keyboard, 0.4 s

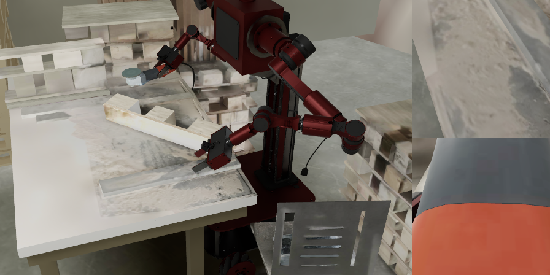R -257 1148 2423, -64 65 -41, -53 1 85, 59. L -32 1078 1531, -76 64 13, 8 -10 99, 77. Camera 1270, 0 54 84, 100 0 0

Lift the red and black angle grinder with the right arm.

R> d1 r3 x40 L> x2
